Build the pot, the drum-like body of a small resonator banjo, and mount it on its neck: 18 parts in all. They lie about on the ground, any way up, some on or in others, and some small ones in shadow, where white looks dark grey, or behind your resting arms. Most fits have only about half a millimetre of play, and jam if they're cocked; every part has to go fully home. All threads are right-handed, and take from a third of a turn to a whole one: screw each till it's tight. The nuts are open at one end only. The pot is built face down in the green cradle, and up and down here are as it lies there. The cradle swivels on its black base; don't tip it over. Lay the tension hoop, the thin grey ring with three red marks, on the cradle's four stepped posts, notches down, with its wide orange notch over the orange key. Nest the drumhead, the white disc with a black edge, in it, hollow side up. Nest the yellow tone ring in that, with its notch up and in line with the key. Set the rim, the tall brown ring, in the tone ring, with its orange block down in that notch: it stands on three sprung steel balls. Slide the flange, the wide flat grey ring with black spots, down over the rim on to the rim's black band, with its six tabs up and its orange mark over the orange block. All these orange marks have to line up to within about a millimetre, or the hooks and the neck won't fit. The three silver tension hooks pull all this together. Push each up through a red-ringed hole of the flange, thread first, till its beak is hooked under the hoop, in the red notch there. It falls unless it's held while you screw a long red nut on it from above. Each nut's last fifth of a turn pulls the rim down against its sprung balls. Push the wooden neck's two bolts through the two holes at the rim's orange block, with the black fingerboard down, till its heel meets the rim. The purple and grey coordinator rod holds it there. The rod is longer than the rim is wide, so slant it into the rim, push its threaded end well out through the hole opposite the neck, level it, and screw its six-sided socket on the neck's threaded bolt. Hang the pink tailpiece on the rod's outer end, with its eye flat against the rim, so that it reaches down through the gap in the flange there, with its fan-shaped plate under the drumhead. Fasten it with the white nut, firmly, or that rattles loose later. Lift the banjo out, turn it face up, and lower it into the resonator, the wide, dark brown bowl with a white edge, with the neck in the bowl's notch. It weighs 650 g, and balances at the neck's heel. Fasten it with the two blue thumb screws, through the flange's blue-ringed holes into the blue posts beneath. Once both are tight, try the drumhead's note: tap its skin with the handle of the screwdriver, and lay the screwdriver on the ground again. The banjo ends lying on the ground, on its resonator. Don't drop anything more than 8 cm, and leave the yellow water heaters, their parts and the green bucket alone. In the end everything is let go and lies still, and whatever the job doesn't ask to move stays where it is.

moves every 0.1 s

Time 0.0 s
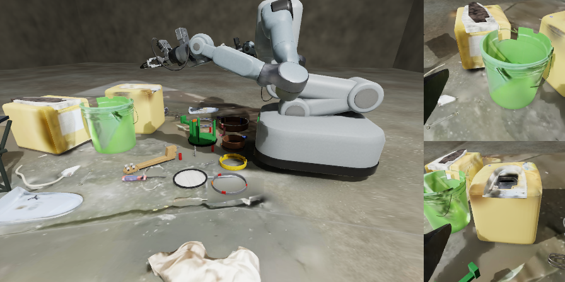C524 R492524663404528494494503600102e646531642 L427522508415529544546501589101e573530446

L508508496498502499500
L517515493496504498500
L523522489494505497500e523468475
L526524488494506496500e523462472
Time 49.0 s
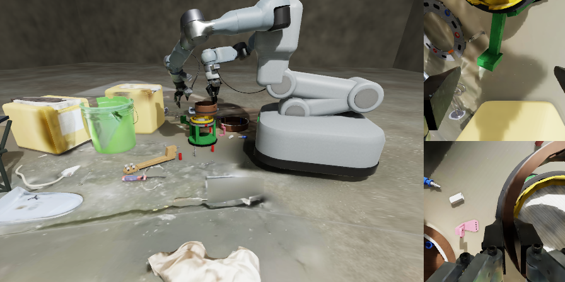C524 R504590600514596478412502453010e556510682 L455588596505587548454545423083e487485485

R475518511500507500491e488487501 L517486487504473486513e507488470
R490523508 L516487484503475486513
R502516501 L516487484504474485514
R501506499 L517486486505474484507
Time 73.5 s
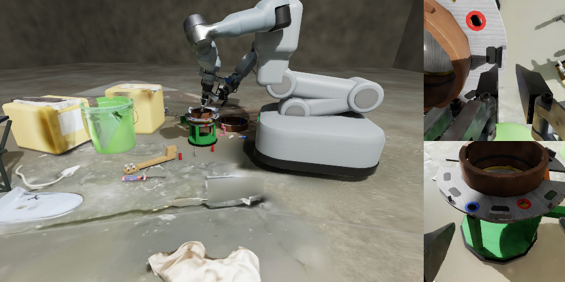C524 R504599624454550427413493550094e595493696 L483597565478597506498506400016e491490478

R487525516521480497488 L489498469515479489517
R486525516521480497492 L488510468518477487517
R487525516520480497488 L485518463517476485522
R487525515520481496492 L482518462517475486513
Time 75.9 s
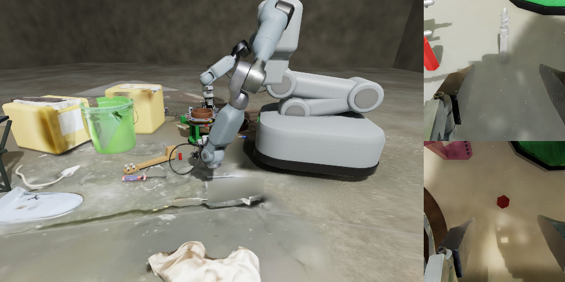C524 R496629640509597475405500469061e560506685 L480642526469544584594500535059e536527451

L495505509500502500470
L491510518500505500470
L489510522500504500478
L490509516499501500494e502515516
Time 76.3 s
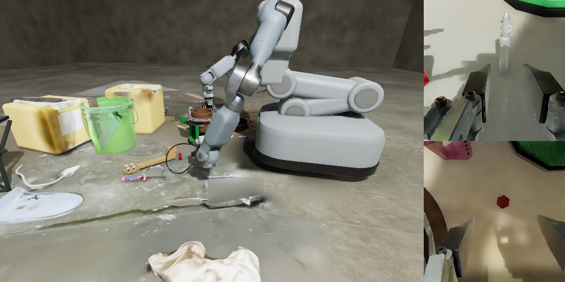C524 R496629640509597475405500469061e560506685 L478645533473543586595500530030e534530456

L494509512e507514511
L495506512
L497504506501500500470
L499503501500500500470
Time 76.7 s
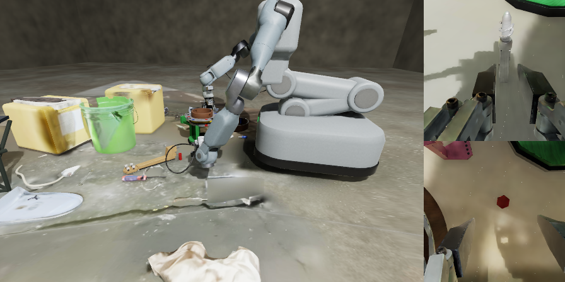C524 R496629640509597475405500469061e560506685 L477647537474544586596500529013e536534460

L498501498499500500480
L499500499500500500493
L500500499500500500493
L500501500500500500493
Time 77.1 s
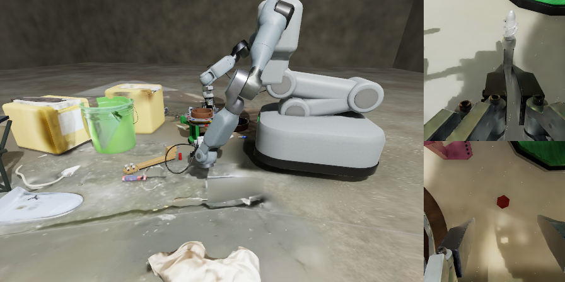C524 R496629640509597475405500469061e560506685 L476647536473544586595500530007e536534459

L501494501
L501488501
L501482501
L502479502e511490481
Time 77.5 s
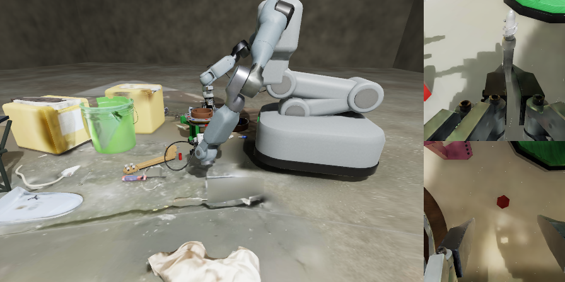C524 R496629640509597475405500469061e560506685 L476643536473545585596500530007e536530455

L502475503e513488480
L500472503
L500482503
L502493504
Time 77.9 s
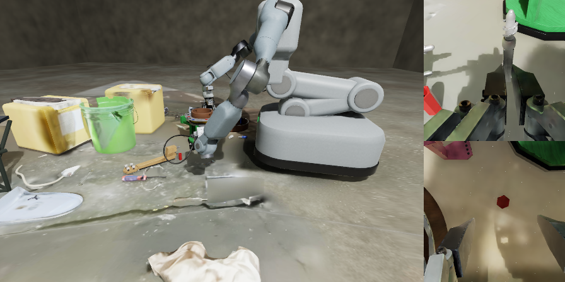C524 R496629640509597475405500469061e560506685 L476635536473544586595500530007e539526449

L502499502
L502500501
hold
hold
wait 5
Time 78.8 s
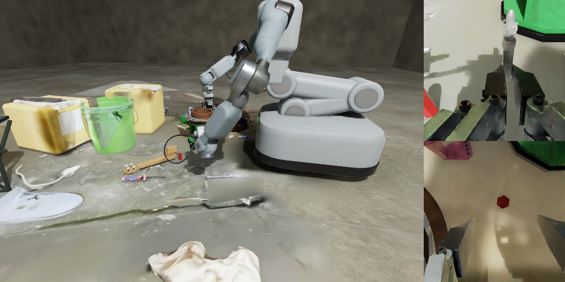C524 R496629640509597475405500469061e560507685 L476635537473544586596500530007e539526449

R501513497500506500477
R503526494500513500477
R506533493500512500481
R506532493500509500494
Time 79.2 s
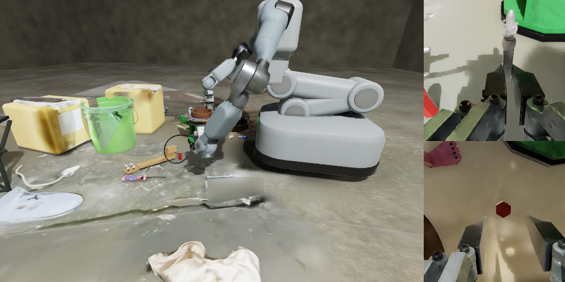C524 R496638638505597474402500482038e560511683 L476635537474544586596500530007e539526449

R503524494499505500500
R502519496
R500510499500500500463
R500504499500500500463
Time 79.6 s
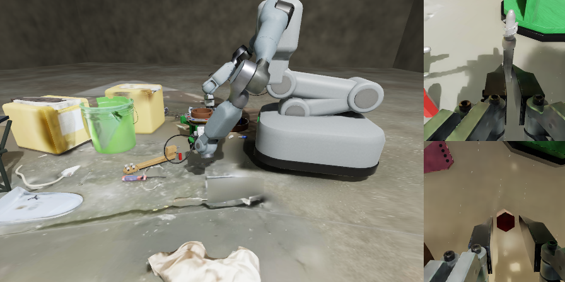C524 R497644636504596474401500485026e559515681 L476635537474544586596500530007e539526449

R501501501500500500474
R501501501500500500486
R501501501500500500486
R501501501500500500486
R501495501
R501489500
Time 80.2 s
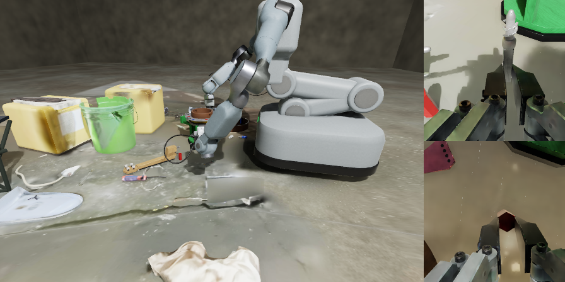C524 R498643636504596474401500485015e560514681 L476635537474544586596500530007e539526449

R500482500
R497478499
R497475500
R498473499e511492508
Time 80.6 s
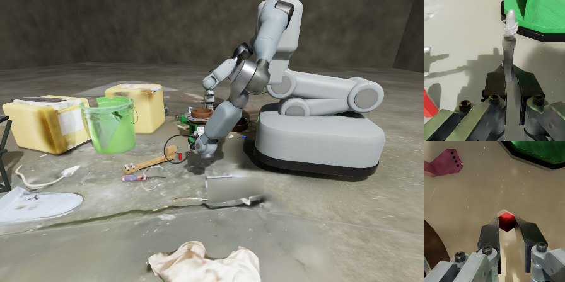C524 R498635637505596474401501485015e562511684 L476635537474544586596500530007e539526449

R498482499e508497505
R498493498
hold
hold
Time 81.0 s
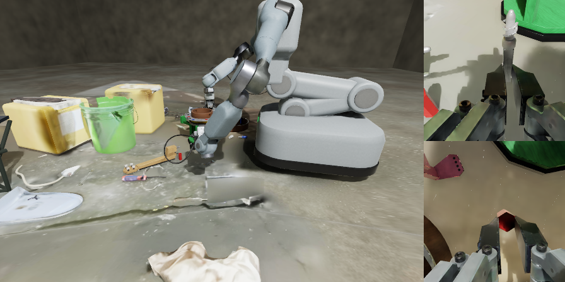C524 R497632636504596473401500485015e563509685 L476635537474544586596500530007e540526448

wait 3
R501485500500495500490 L510495510500499500493
R501470500500490499490 L519489521499498500493
R496454499500485500490 L534481535500498499493
R496446499500482500490 L539475543501498499493
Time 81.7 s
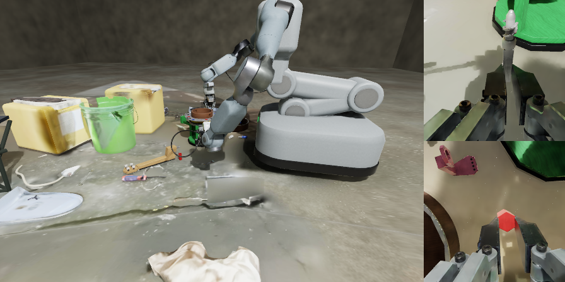C524 R498619637510596475405502470015e563504688 L483631544470546583594501534007e543523444

R497442499499481500490 L543474547501498498493e518496489
R496442499499481500490 L541473547501498498493e518500493
R496442499499481500490 L525477543
R495442498499481500490 L510483538501499499493
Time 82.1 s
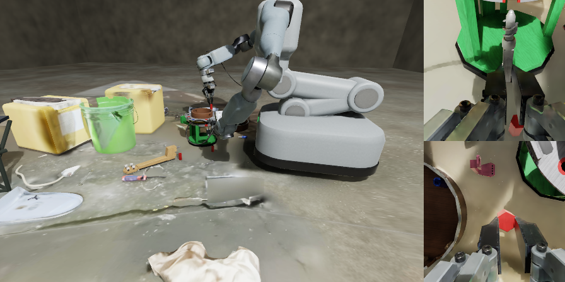C524 R499597637519596478417504445015e560496690 L496624560469548582593499536007e548522442

R495443493499480500490 L500491523
R493445488499479500490 L499493511
R489462468499478499490 L497498501
R486479453499478499490e450479480 L497499500
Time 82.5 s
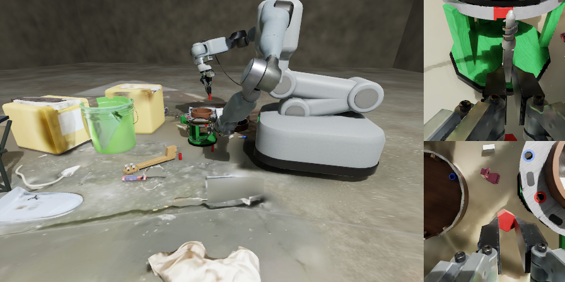C524 R496579628526595483436504423015e551490687 L496622565469547582593498536007e547524443

R488492445500478499490 L497499500
R487497449501480499490 L497499500
R487500447500481499490 L497499500
R487500448500481499490 L498499500
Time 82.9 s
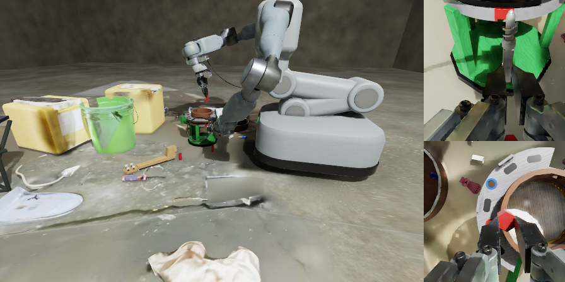C524 R492578609531595491458505409015e533486676 L496622565469547582593499536007e547523443

R488504448500481498490e453489453
R487508448500481498490e456492448
R487516452500482499490
R487521452500482499490
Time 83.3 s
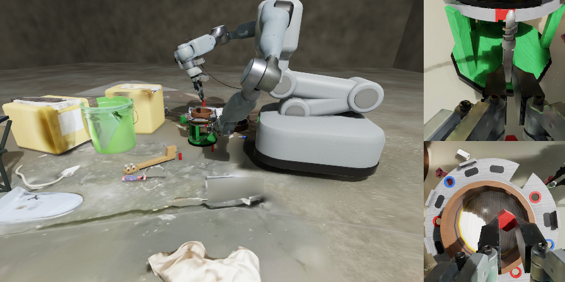C524 R487582585534594500488505401015e515485653 L496622565468547582593499536007e547523443

R491522460500485498490e474502447
R492519467500488499490e479496452
R493510487501494500490
R496503497
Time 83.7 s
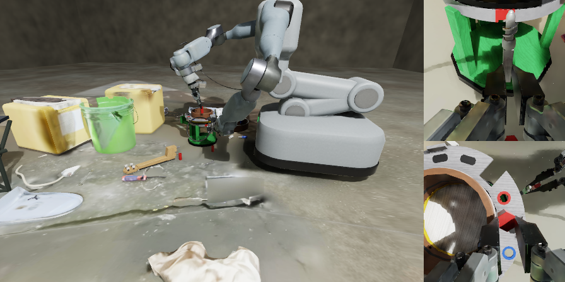C524 R485588574535594505502504400015e509485638 L496622565468547582593499536007e547524443

R498500502
hold
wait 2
L497500507
L494500515
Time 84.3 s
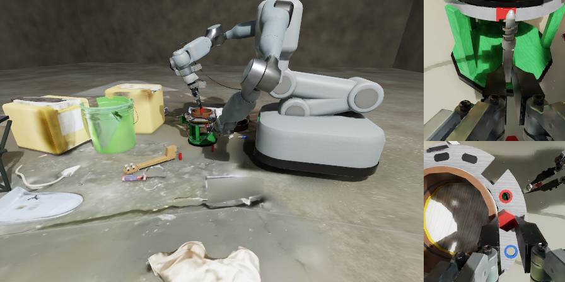C524 R485588575535594505502505400015e509485638 L496622565468547582593499537007e547524443

L492498519500499501493
L493498516
L496499513
L498499508
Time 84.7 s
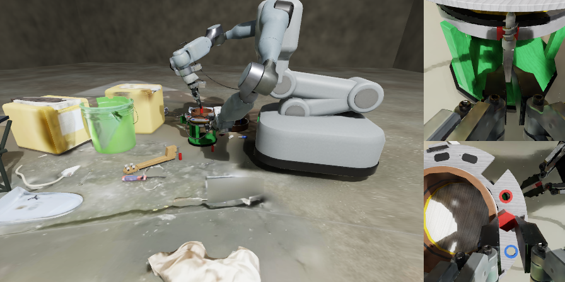C524 R485588575535593505502505400015e509485638 L493622571467547582593499537007e546527447

L498499506
L498498506
L497496509
L498496508
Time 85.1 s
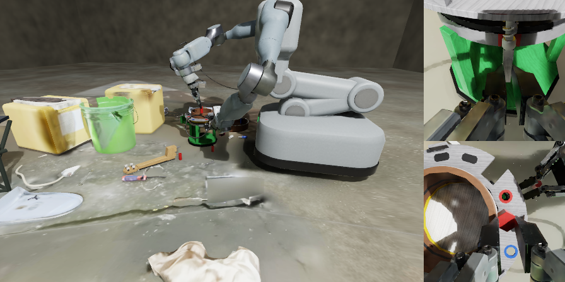C524 R485588575535593505502505400015e509485638 L492621573467547582593500537007e546528448

L499494506
L500493504
L500495502
L500497501
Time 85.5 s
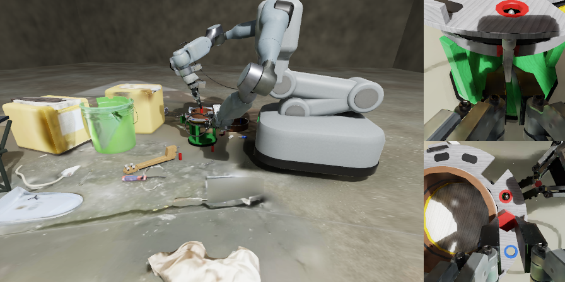C524 R485588575535593505502505400015e509485638 L492620574467547582593500537007e545528447

hold
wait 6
L500498500
L500496500
L499495501
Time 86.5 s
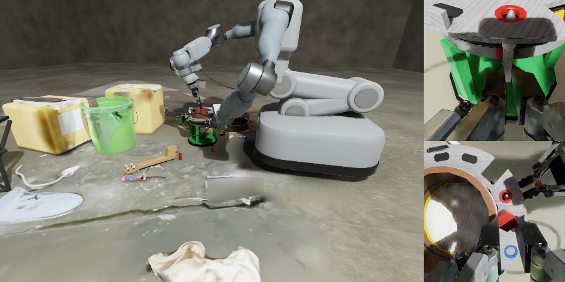C524 R485588575535593505502505400015e509485638 L492619574467547582593499537007e545527447

L499494501
L499494500
L500494500
L500497500
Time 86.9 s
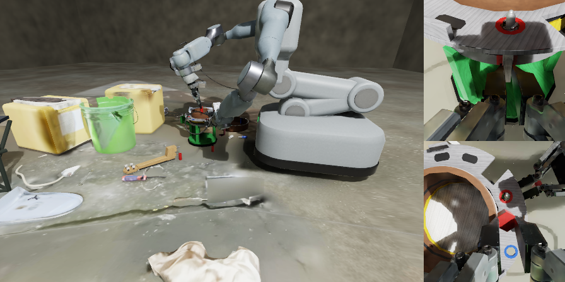C524 R485588575535593505502505400015e509485638 L492617574467547582593500537007e545526446

hold
hold
hold
R508500499 L500499501501499503493
R516501499 L500498502502499505493
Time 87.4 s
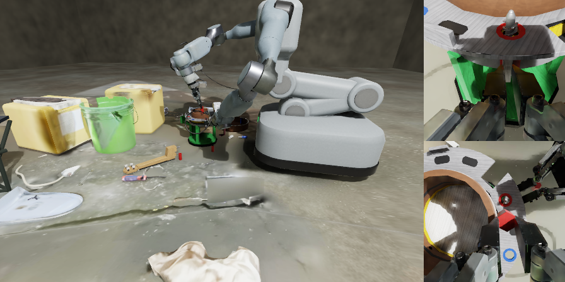C524 R487588574535593505502505400015e509485638 L491616575465545582592502538007e545526446

R519503500e499485504 L502499502502500503493
R517504501e498481501 L502500500
R511502503 L502500500
R506505501 L502499500
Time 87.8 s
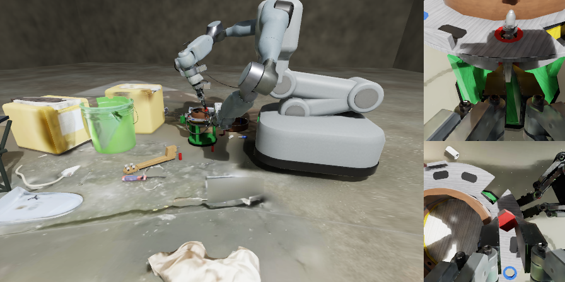C524 R492589574535593505502505400015e508480640 L491615575464543583592503538007e546527446

R502508501 L502498500
R501509501e498496495 L501498500
R501507500e497493494
R500505502
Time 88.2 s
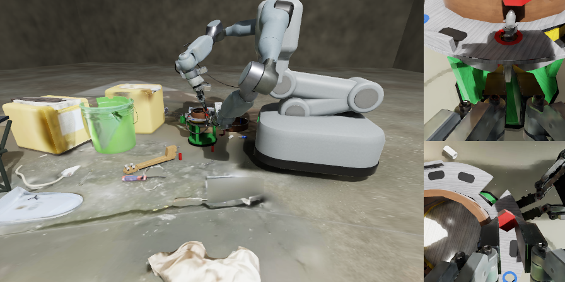C524 R493591574535593505502504400015e508479638 L491615575464544583592503538007e546526446

R500506502
R500508500
R500507500
R501503500
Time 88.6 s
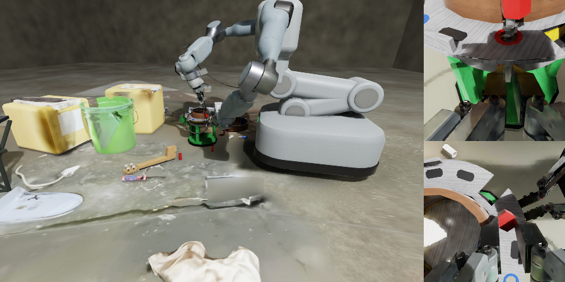C524 R493594574535593505502505400016e508480638 L491615575464544583592503538007e546526446

hold
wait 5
R500501500499500503490 L501499500
R500501500498500506490 L502499501
R502500500498499506490
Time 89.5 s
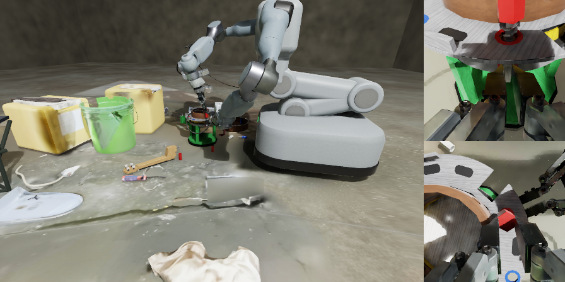C524 R493595575530595504502503400016e509480641 L492614575465544583592503538007e546526446

R502499499497499506490
R502499499498500504490
R502498499
R500498498
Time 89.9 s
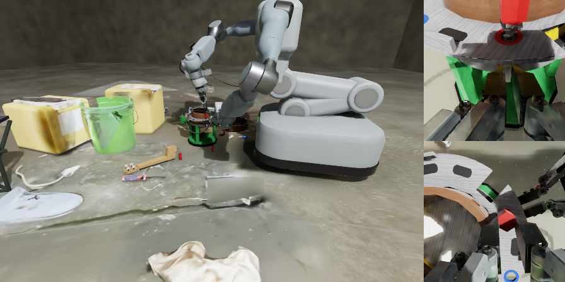C524 R493595575526597502502501400016e510479644 L492614575464544583592503538007e546526446

R499499499
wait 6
R499499499
hold
hold
R500502500
R500504500
R500505500
R501506500
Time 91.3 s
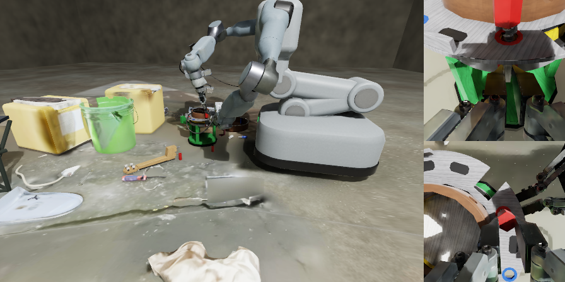C524 R493595574525597501502501400016e510480644 L492614575464544583592503538007e546526446

R501506501
R501507501
R501505501e502509501
R502504502e502508501 L500498501
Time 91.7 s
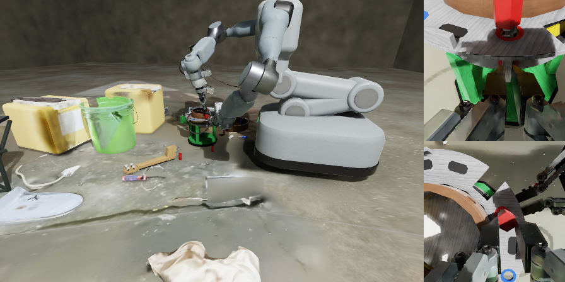C524 R493596574525597501502501400016e510481643 L492615574464544582592503538007e546526446

R501504502 L500497501
R501504502 L500497501
R501503502 L500497501
R501503502 L500497502
R501503502 L500497502
R501503502 L500498502
R501503502 L500497502
R501503502 L500497502
R501503502 L500498502
R501503502 L500498502
R501503502 L500497502
R501500502 L500497502
R501497502 L500498502
R501495502 L500498501
